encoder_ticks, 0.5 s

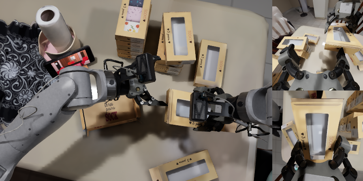R joints -11 -31 9 -103 -21 -52 43, 380 -126 185, -5 62 -79, 99 12 3, 107. L joints 63 -62 -57 -104 55 -32 -28, 434 -20 221, 37 -88 -31, -93 -36 -8, 121. Camera 227 14 884, 24 5 -97, 22 -98 0
1927,1695,2147,881,1805,1455,2536,107,2765,1339,1403,862,2671,1680,1730,121

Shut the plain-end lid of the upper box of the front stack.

1926,1695,2147,881,1803,1456,2535,102,2763,1331,1408,867,2676,1683,1729,121
